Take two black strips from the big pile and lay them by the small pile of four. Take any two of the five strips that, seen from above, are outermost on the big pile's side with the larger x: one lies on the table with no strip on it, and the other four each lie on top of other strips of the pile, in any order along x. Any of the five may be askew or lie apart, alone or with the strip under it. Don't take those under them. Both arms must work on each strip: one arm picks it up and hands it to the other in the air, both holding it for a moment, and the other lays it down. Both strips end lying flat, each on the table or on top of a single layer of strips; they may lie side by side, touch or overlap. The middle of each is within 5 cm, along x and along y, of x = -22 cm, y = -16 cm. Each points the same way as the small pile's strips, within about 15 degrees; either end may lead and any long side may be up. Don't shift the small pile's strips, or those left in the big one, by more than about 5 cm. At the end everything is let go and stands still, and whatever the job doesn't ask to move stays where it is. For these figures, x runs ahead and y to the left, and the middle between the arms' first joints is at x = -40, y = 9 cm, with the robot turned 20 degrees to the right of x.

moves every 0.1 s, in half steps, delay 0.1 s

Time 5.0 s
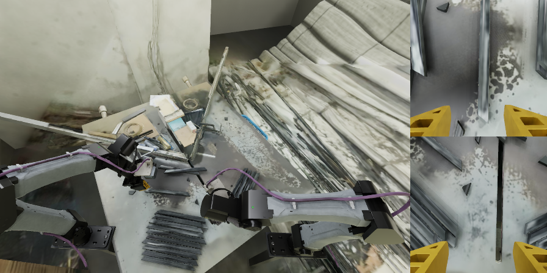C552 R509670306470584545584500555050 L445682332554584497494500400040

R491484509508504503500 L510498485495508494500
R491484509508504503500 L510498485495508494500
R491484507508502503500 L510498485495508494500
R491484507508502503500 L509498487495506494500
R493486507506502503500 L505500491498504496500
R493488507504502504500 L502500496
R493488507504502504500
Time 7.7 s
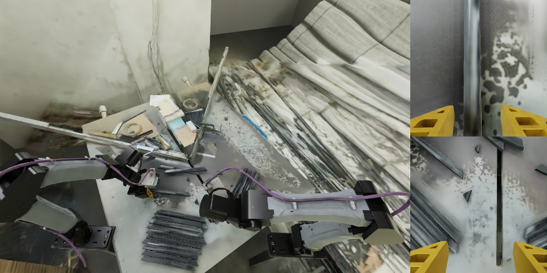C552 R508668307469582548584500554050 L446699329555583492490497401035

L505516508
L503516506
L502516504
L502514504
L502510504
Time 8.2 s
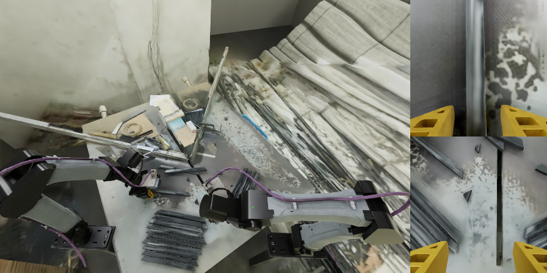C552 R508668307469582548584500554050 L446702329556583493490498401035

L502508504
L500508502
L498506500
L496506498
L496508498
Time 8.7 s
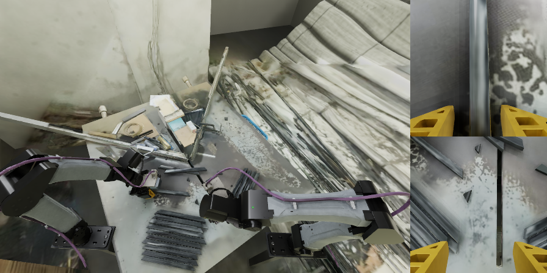C552 R508668307469582548584500554050 L447702330557582494490499401035

L496506498
L496508498
L496506498
L496508498
L496506498
L496506498
L496508498
L496508498
L496508498
L496506498
L496508496
L494506499
L494506499
L496506498
L496506498
L494506499
L494506497
L496506496
L496506498
L494508499
L496506498
L496506498498498504472
L494506499498498504472
L494508497498498504487
L494506497498498504492
L494506497498498504492
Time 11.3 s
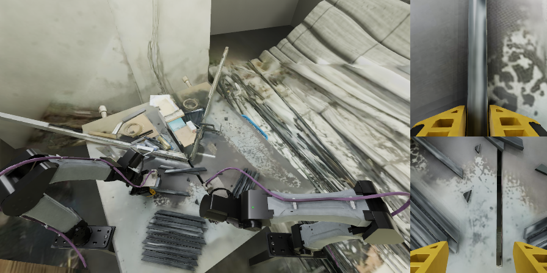C552 R508668307469582548584500554050 L447702330557582494490500401015

L494506497498498504492
L494506497
L494506497
L494506497
L494506497
L496496498
L496488500
L500464502
L505442506
L509414509500506502490
L516390518502512500490
L516406518504512498490
L521412510502524498490
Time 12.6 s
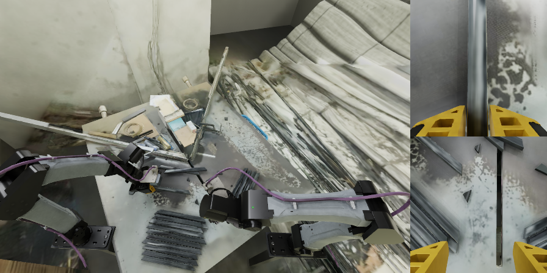C552 R508668307469582548584500554050 L449692333556583492487499401015

L526418499500536500490
L551420502500548498490
L571436502498554496490
L576464492492556499490
L575478488492556501490
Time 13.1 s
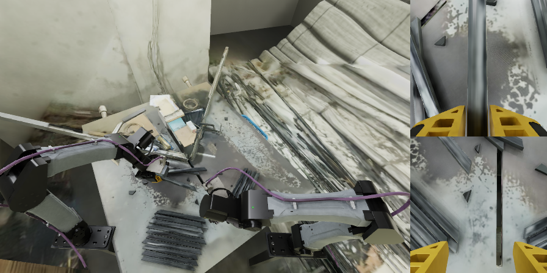C552 R508668307469582548584500554050 L460682336552583481462502407015

L575480488492554499490
L577478489494554497490
L576478492494554497490
L576480492492554499490
L565482489492550499490
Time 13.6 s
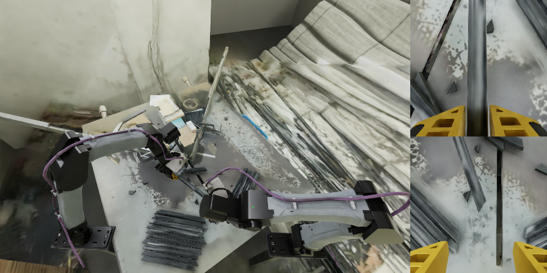C552 R508668307469582548584500554050 L478683338542584465434502425015

L555482484490548501490
R493518511 L534482478488538503490
R488534519 L524480479488532503490
R483546526 L505482475487522506490
R481548528 L495480476486514504490
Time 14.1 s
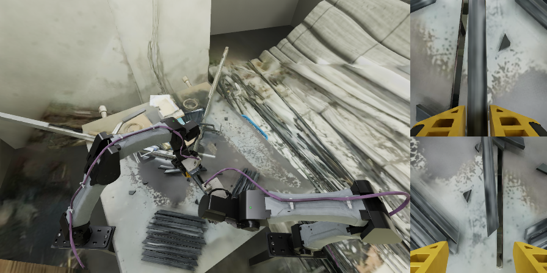C552 R507671308470582548584499554050 L489683340534584458419504442015

R483546526 L489482477486510504490
R484538520 L492482481488506503490
R485534514 L496482484490504501490
R487530512 L496484484490504501490
R489530511 L496484484490504501490
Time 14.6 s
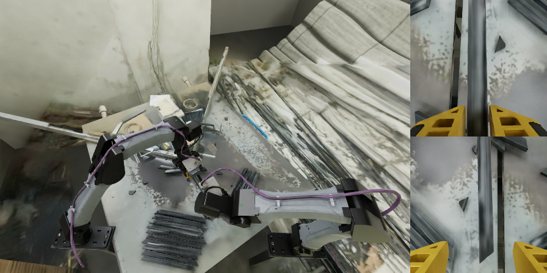C552 R505676312471582550585498553050 L488683339531584456417502445015

R491528509 L496484486490502501490
R493530507 L496484486490502501490
R493530507 L496484486490502501490
R494528505 L496484486490502501490
R496524504 L496484486490502501490
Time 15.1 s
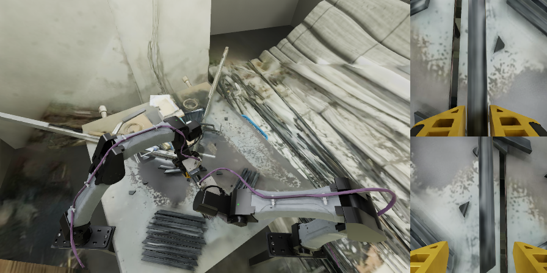C552 R503678313471582550585498553050 L488683338531584455417502445015

R498520502 L496484486490502501490
R500520502 L496484486490502501490
R500520502 L496486486490502501490
R502520500 L494490487490500503490
R502520500 L497490488492500503490
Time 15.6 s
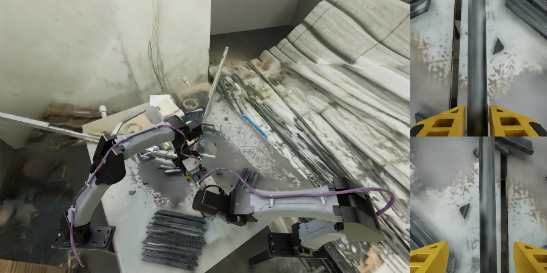C552 R503678314470581550584498554050 L488682338531583454416501445015

R502520500 L495490489492500503490
R502520500 L497490488492500501490
R502520500 L497490490492500501490
R502520500 L497490490492500501490
R500516500 L495490491492500503490
R496506500 L495490491494500503490
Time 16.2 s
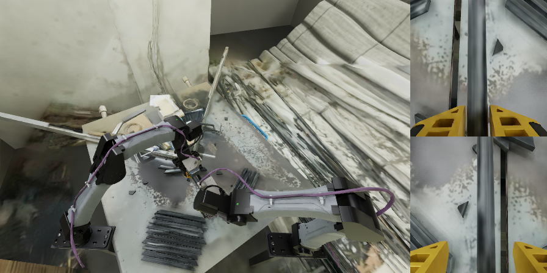C552 R504681314470582548584499554050 L488682338531583454416501445015

R496502498 L495490491494500503490
L495492491494500503490
L495492491492500503490
L495492491492500503490
L495490491494500503490
L495490491494500501490
L495490491494500501490
L495490491494500501490
L495490491494500503490
L495490491494500503490
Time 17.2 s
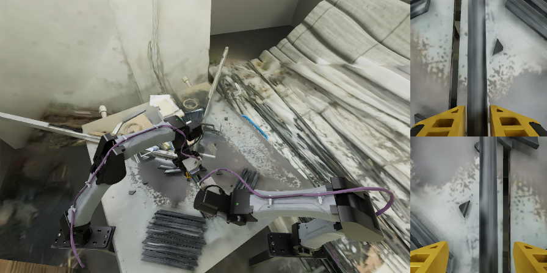C552 R503681313469582548584500555050 L488682338531583454416501445016

L495490491494500503490
L497490490494500501490
L497490492
L497492494
L497492494
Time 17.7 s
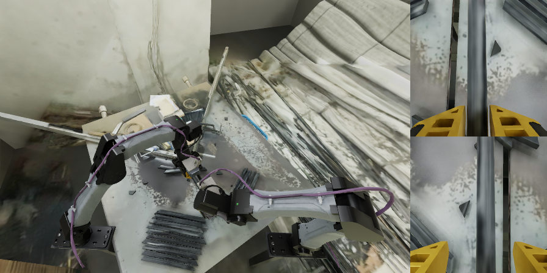C552 R503681313469582548584500555050 L488682337531583453416500445016

L500492496
L498492496
R500498500500500500460 L498492496
R500498500500500500460 L498494496
R500498502500500500475 L500494496
R498498500500500500491 L502494498
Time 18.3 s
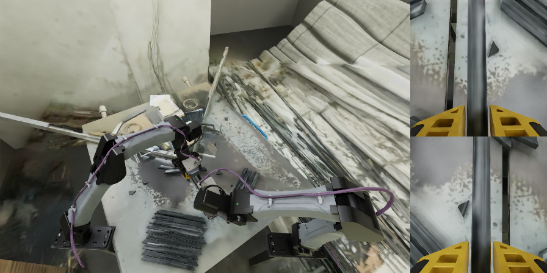C552 R503681313469582548584500554015 L488682337530583452416499446016

R498498500500500500492 L502494498
R498498500500500500492 L502492498
L502492498
L502494498
L502492498
L502492498
L502492498
L502492498
L502492498
L502494498
L502494498
L502494498
L502494498
L502494498
L502494498
L502494498
L502494498
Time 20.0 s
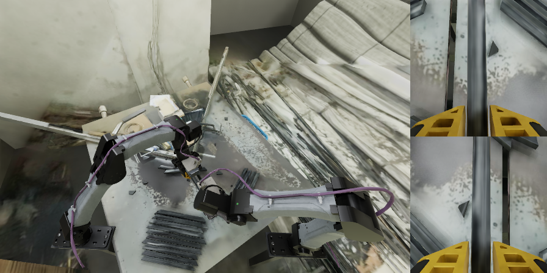C552 R503681314469582548584500554015 L487682337530583452416499446016

L502496498
L502496498
L502496498
L502496498498500498539
L502498498498500498539
L500500500500500500527
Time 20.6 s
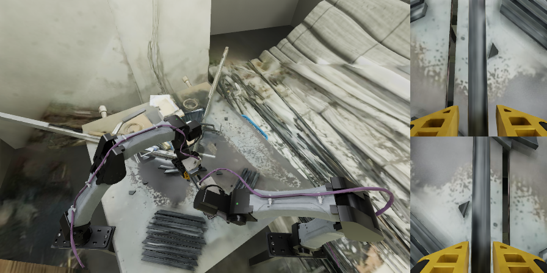C552 R503682314470583548584499554015 L488680336532581451416500446053

R500496500 L496508502
R500494500 L494510505503500506500
R500494500 L492510505505500506500
R500494500 L492512505503500506500
R500494500 L487490510503500508500
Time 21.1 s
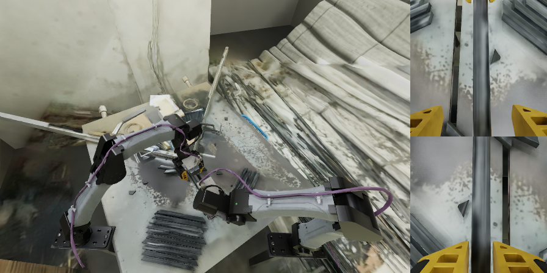C552 R503682313470583548584499554015 L489679336533580450416501446053

R500494500 L484466516503500508500
R500494500 L476458523503486508500
R500494500 L464466524501474510500
R508496503500510502490 L449490526499460512500
R519498506500518502490 L444486539505450508500
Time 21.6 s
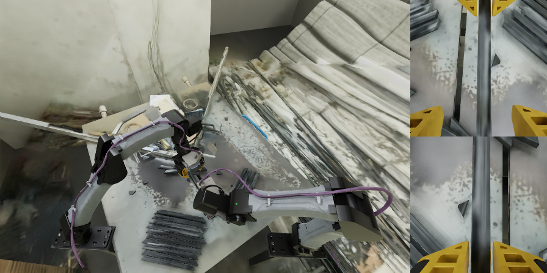C552 R503682313470583548584499554015 L487675336532580449420494440053

R533500510502534502490 L453482550514446498500
R548504517502546500490 L468488558519444494500
R561504521504556500490 L474502559519444494500
R567506525504560498490 L477514561520442496500
R569506524506562497490 L475516565520442496500
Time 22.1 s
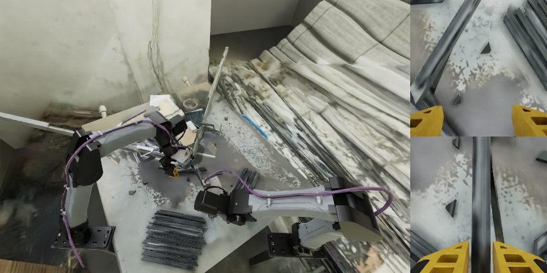C552 R509683315479583551594502535015 L478675338543580459443489419053

R569506526506562495490 L474512569524440495500
R571508526505562493490 L472508572526440495500
R574512528505564493490 L470508574526440497500
R580516527505564489490 L468508574526440497500
R581516525507564487490 L466510576526438499500
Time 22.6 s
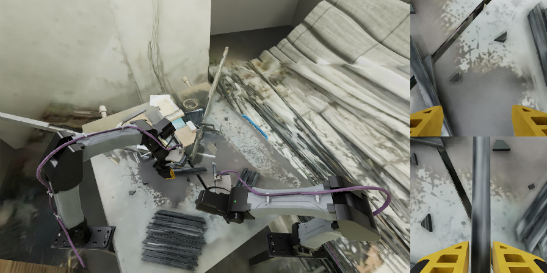C552 R517683318494584554600505503015 L472679342552581473471487405053

R581514523507564487490 L466508572526442499500
R581514523507562487490 L470504572526444499500
R583520521507562487490 L476498569528452497500
R583524519504562485490 L477496565528458497500
R576538516504546485490 L483492560528468497500
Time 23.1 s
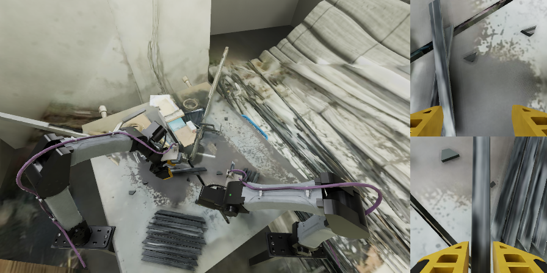C552 R526686321513584552595505468015 L467683345555583487497487401053

R568546512506532485490 L486488556526474497500
R561548509504520485490 L488486552526480497500
R551554506504512485490 L487488548526484499500
R539548508507508487490 L487488544526486499500
R531544505507506487490 L487486544526486499500
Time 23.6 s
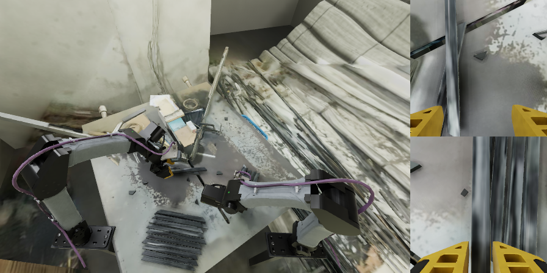C552 R532692323520584549590504457015 L467684347555583491503488401053

R529538505507506487490 L487486542524488499500
R529534505507506487490 L487486542524488499500
R533532504507504487490 L487486542524488497500
R534528502505504487490 L487486542524488497500
R534528502504504485490 L487486542524488497500
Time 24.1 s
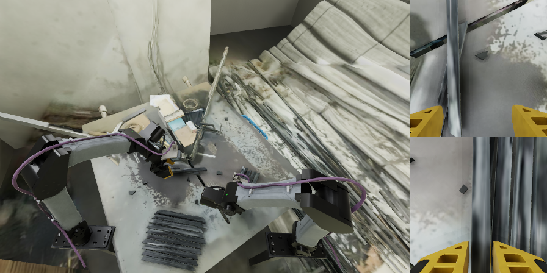C552 R531697323520584550590505456015 L466684347555583492503488401053

R534526502504504485490 L488486540524490499500
R536526502504504485490 L488486540524490499500
R536524502504504485490 L492486537524490497500
R536522500502504486490 L494490535522492498500
R536522498502504486490 L494490533520492498500
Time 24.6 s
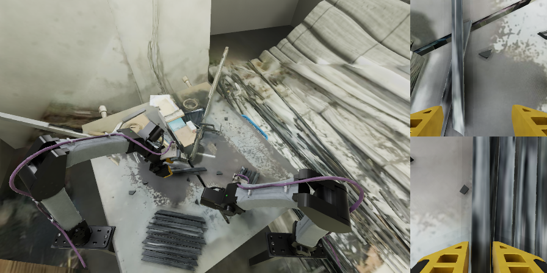C552 R531697323520584551590506456015 L466683348555583494505490401053

R538520498502504486490 L494490535520492498500
R538520498502504484490 L494490535520492498500
R538520498500504484490 L496490535520492498500
R538520498500504484490 L496490533520492498500
R536520496500504484490 L496490533520492498500
R536520496500504484490 L494490533520492498500
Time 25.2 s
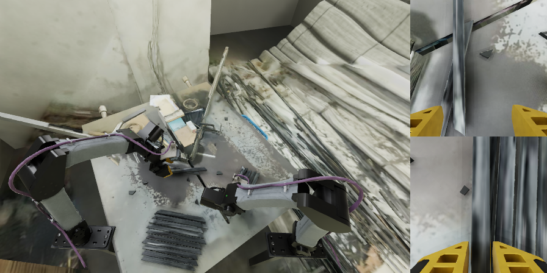C552 R531698324520584551590506456015 L466683348555583495505490401053

R536520496500504486490 L493490531520494500500
R536518496500504486490 L495490531520494500500
R536518496500504486490 L495490531518494498500
R536518496500504486490 L495488531518494498500
R536518496500504486490 L495488531518494498500
R536518496500504486490 L495488531518494498500
R534518496500504486490 L495488531518494498500
R530516495499504488490 L495488531518494498500
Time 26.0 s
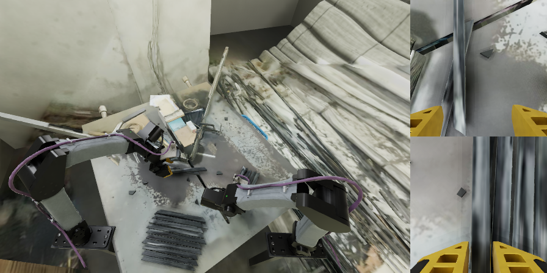C552 R532698324521582553589505455015 L465683349555583496505491401053

R525516493497502488490 L497490528518494498500
R523516493495502489490 L498494520514496498500
R523516493495500489490 L499498512508498499500
R523516493495500489490 L501502508
R523516493495500489490 L501502506
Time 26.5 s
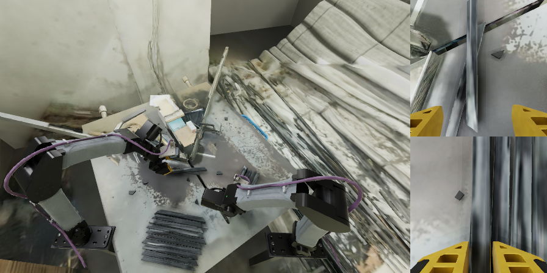C552 R532698324522582553589505455015 L465682352556583502507497400053

R523516493495500489490 L501502506
R523516493495500489490 L501502506
R523516493495500489490 L501502506
R523516493495500489490 L501502506
R523516493495500489490 L500502504
R523516493495500489490
R523516493495500489490
R523516493495500489490
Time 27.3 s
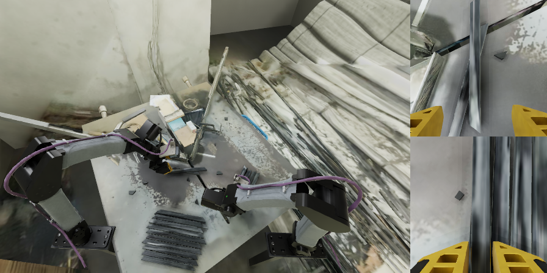C552 R532698324522582553589505455015 L465682352556583503508498400053

R523516493495500489490
R523516493495500489523 L498520502500500502479
R523516493495500489523 L498538504500502500479
R521516494495500491518 L499560506500502500488
R509504495 L501576508
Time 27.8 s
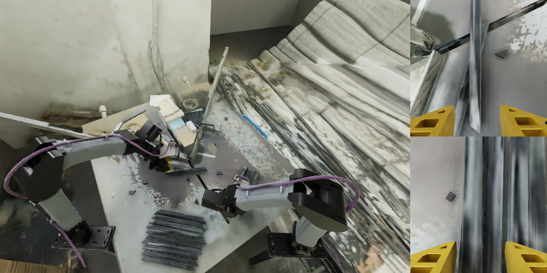C552 R534700324525581553589502455036 L464684353557582504509499400033

R506494495 L505580506
R504484496 L504580504
R500460496 L506562503
R494436497 L507550505
R481410490498496500500 L506540503
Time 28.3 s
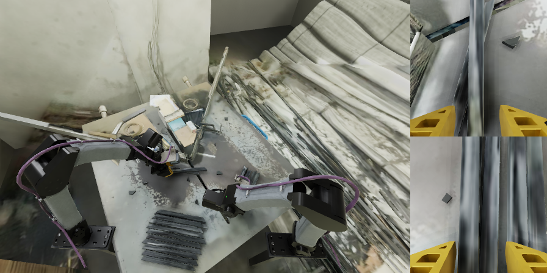C552 R535698324527581552589499455037 L464694353557582505509499400033

R468392483498494504500 L502538502
R474406481498494504500 L500534498496504502500
R479418472498480504500 L500534496496504504500
R482430468498466502500 L499532494494504505500
R474428465498452504500 L499534494494506505500
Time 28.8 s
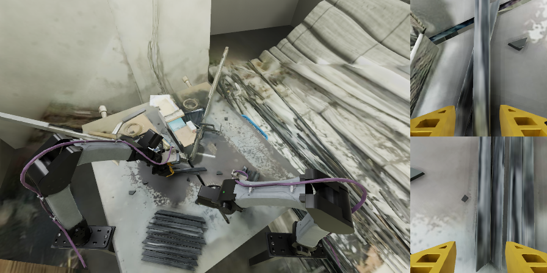C552 R531687322524581553592499460037 L465695354558582506509501400033

R468428465498444504500 L499534492494506505500
R466436466498442502500 L499530492494504505500
R462446466498440500500 L499528494496504504500
R456452467498440500500 L499528494496504504500
R448454468498438504500 L499528494494504505500
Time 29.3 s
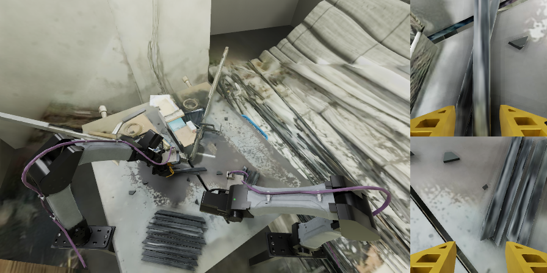C552 R525679317508582557600496491037 L465696354557582506509501400033

R440452467499438508500 L497528492494504505500
R434450467499438512500 L499528492494504505500
R432450467500438514500 L499528492494504505500
R434452469500444514500 L497528492494504505500
R441454472500452516500 L497528492494504505500
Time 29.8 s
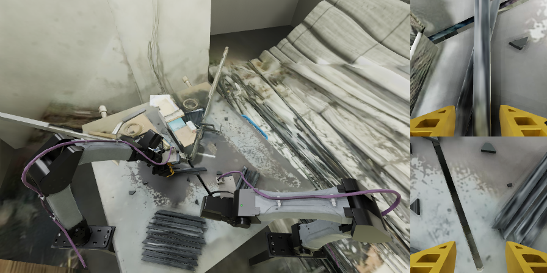C552 R519675312492583555597493524037 L465696354557582506509501400033

R447456474500458516500 L497528492494504505500
R449454476500464518500 L497528492494504505500
R451452477500466518500 L499528492494504505500
R453454479498470520500 L499524494496504502500
R453452479498472520500 L500516496
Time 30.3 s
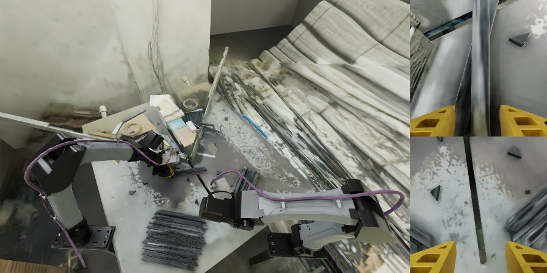C552 R515675310485584552590491542037 L465698354556583504508499400033

R453450479498474522500 L502508496
R456448481500478522500 L502506496
R456448483501480524500 L502506496
R456446483501482524500 L502506496
R458446485499486526500 L502506496
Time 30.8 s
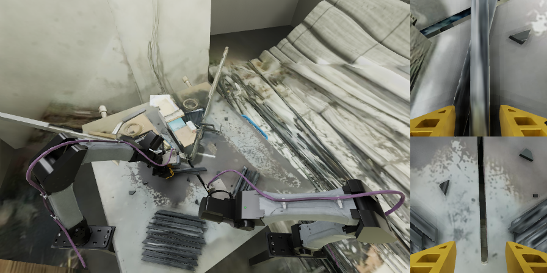C552 R513675308482585549586490550037 L465699354556583504508499400033

R460448486499488526500 L502506496
R462446488501490526500 L502506496
R462446488501492526500 L502506496
R464448488501492526500 L502504496
R464448488501492526500
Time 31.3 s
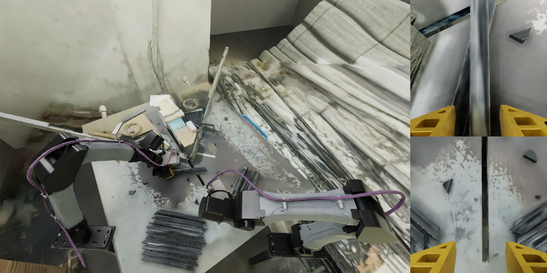C552 R513674308481585549585490551037 L465699354556583504507500400033

R465448490501492526500
R465448490501492526500
R465448490501492526500
R465450490501492524500
R464450488501492524500
R469454489500494522500
R471460491500496520500
R471460493500496518500
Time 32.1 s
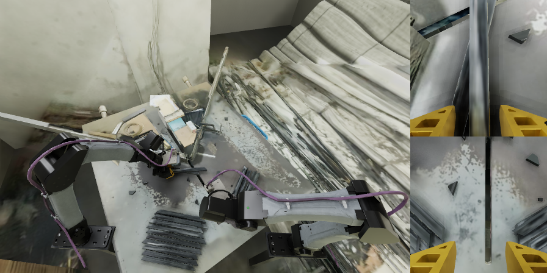C552 R512673308478584549585492552037 L465699354557582504507499400033

R471460493500496518500
R471460493500496518500
R471462493500496518500
R471462493500496518500
R475466495500496516500
R481472494500496514500
R481474494500496514500
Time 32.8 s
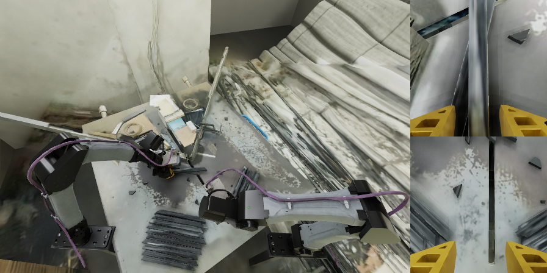C552 R510671307475584548585495553037 L465699353557582503507499400033

R481472496500498514500
R481474496501498512500
R483476496501498512500
R483476496501498512500
R483476496501498512500
R484476498501498512500
R484476498501498512512 L498502500498500502474
R484476498501498512512 L498502500498500502474
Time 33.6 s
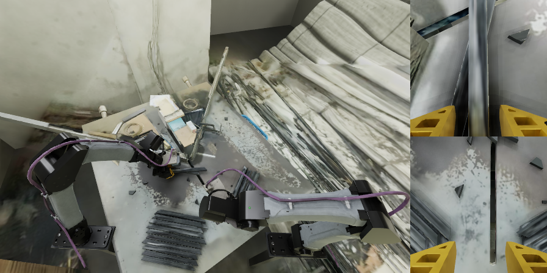C552 R510671307474584548585495553042 L465699353557582503507499400019

R484476498501498512507 L498500500498500502488
R484476498501498512500 L498500500498500502492
R486478498501498510500 L498500500500500502492
R488484497501498508500 L498500500500500502492
R492492499
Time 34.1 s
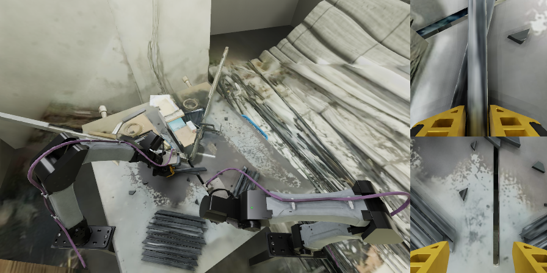C552 R509668307470582549585499553048 L465699353557582503507499400016

R496496498
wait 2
L500490502
L500480502
L505458506
L507434511
L512416513502510500490
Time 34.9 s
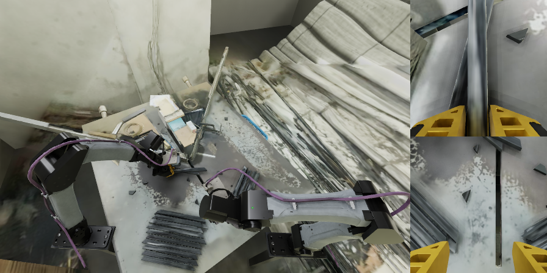C552 R508668307470582549584499554048 L464698353555584501507497400016

L516404514504522498490
L523404505506536495490
L525412493503546494490
L526434477500550496490
L528454463496554498490
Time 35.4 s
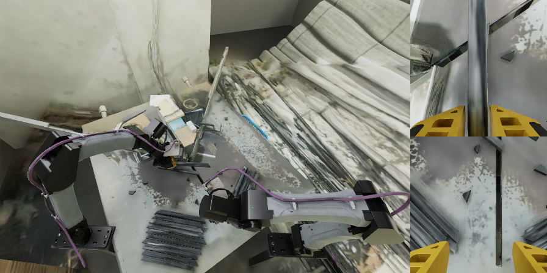C552 R508668307470582549584499554048 L470684356556583495488502401016

L531470452494554501490
L536474446494556499490
L542478441494558499490
L542478441494558497490
L538480443496556496490
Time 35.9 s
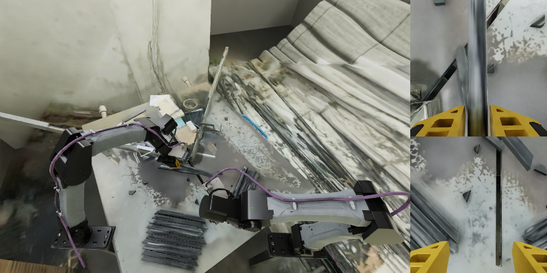C552 R508668307470582549584499554048 L477683351549584476457500410016

L536482442494556497490
L534482442494556499490
L536482442494556499490
L528482443492550499490
L522482443492546499490
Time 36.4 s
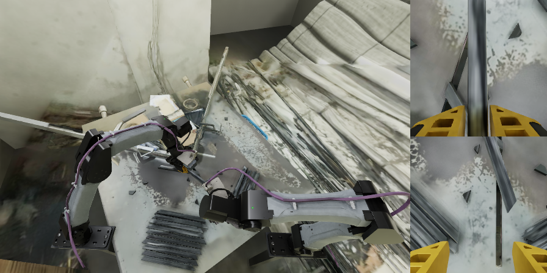C552 R508668307470582548584499554048 L485683344539584462429502429016

R495518511 L513480450490538501490
R488536519 L509480457490532501490
R485552528 L502480464490522501490
R491566529499502494500 L496482466490514503490
R497576528499502488500 L493480471490508503490
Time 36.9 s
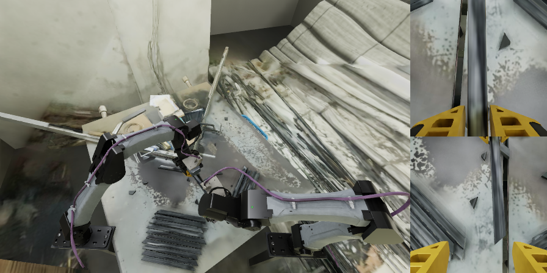C552 R504669309465580549584503555048 L488683340532584455418501443016

R498572522497502488500 L497480476492506501490
R502566518497500490500 L500482480492504501490
R506560517497502490500 L500482482492504501490
R508560515499502488500 L500482482492502501490
R508558515499502488500 L498482480492502501490
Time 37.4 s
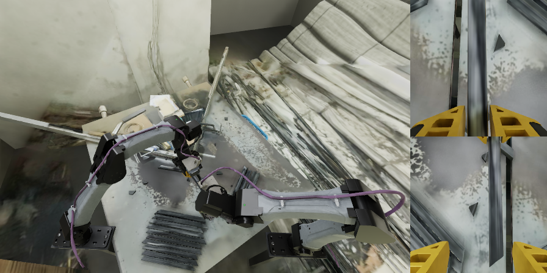C552 R502673311464580548583504555048 L488683339531584455417501445016

R512558515499502488500 L498482480492502501490
R514558515497502488500 L498482480492502501490
R516554514496502486500 L498482480492502501490
R515554510496502486500 L498482480492502501490
R517550508496502486500 L498482480492502501490
